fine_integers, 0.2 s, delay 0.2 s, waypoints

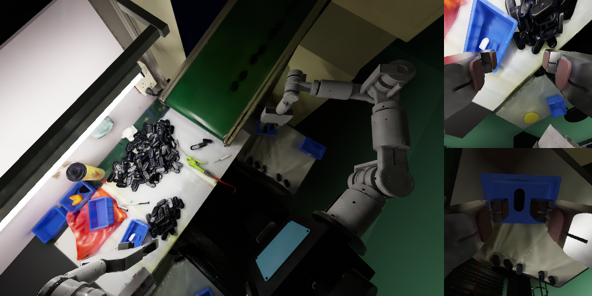R 445 -492 -143, 0 -1 -100, -77 -64 1, 53. L 440 453 113, -8 0 -100, -63 -77 5, 102. Camera 383 5 1037, 14 -15 -98, -70 -72 1
44549,-49220,-14344,28350,-13345,9,5345,44043,45266,11294,29304,-10506,-1243,10200

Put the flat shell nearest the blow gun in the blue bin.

44630,-49199,-11679,28376,-13265,35,5327,44064,45267,11328,29299,-10532,-1232,10200
